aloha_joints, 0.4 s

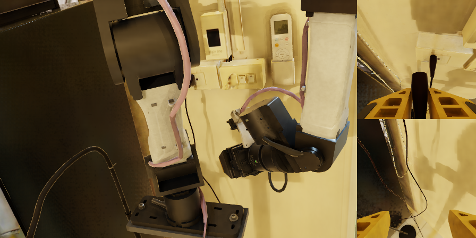R joints 70 114 30 54 23 14, 197 152 1270, 63 62 -46, 69 -72 -2, 55. L joints 29 60 50 -29 16 12, 300 328 1482, 79 13 -60, 17 -99 1, 15. Camera -403 -8 1687, 81 39 -44, 34 -92 -18
[0.515, 1.041, 0.877, -0.511, 0.286, 0.209, 0.16, 1.224, 1.990, 0.517, 0.949, 0.398, 0.243, 0.58]

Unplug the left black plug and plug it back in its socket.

[0.678, 1.330, 1.171, -0.614, 0.454, 0.395, 0.00, 1.241, 1.839, 0.783, 0.553, 0.561, 0.270, 0.57]
